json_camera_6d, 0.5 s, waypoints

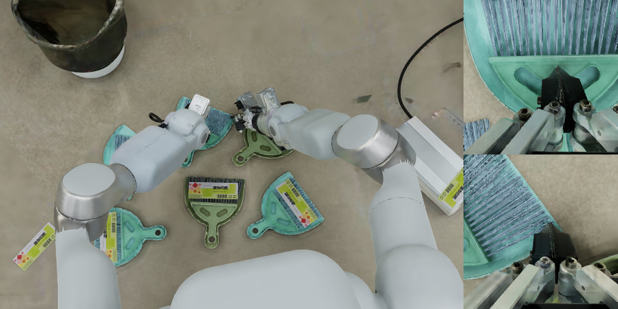R 2 -107 1537, -46 -12 88, 83 -41 38, 0. L -99 -63 1513, 1 -4 100, 90 43 1, 0. Camera 1473, 0 -25 -97
{"right": {"position": [0.002, -0.107, 1.537], "rotation": [-0.316, -0.903, -0.292, 0.830, -0.412, 0.375], "gripper": 0.000}, "left": {"position": [-0.099, -0.063, 1.513], "rotation": [0.431, -0.902, -0.043, 0.902, 0.431, 0.006], "gripper": 0.000}}

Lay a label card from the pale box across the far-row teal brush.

{"right": {"position": [0.044, -0.099, 1.488], "rotation": [-0.321, -0.903, -0.284, 0.831, -0.413, 0.373], "gripper": 0.050}, "left": {"position": [-0.130, -0.048, 1.450], "rotation": [0.432, -0.901, -0.044, 0.902, 0.432, 0.017], "gripper": 0.036}}
